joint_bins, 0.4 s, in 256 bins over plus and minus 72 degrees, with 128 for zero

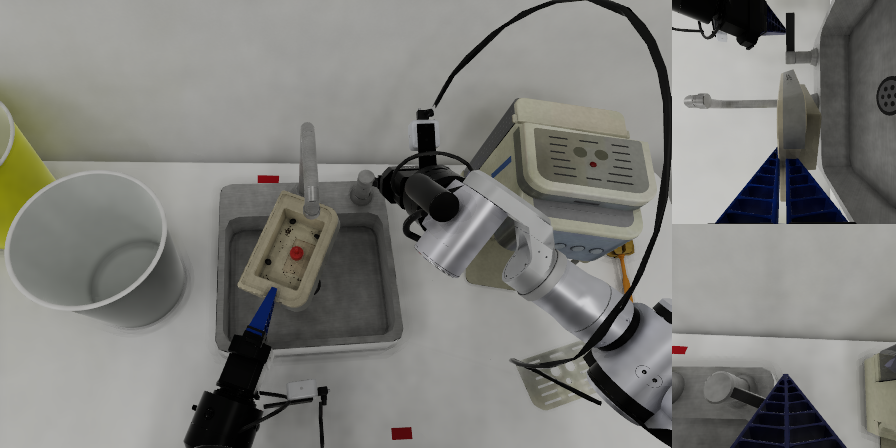R joints -57 -13 42 -76 -6 71 -36, 568 -6 148, 73 6 -68, 7 -100 -1, 0. L joints 26 14 -1 -100 -33 -36 137, 347 221 150, 93 -38 0, 0 0 -100, 8. Camera 158 192 827, 41 -10 -91, -4 -100 9

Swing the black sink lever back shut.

133 123 139 112 127 136 136 0 128 128 128 128 128 128 128 0
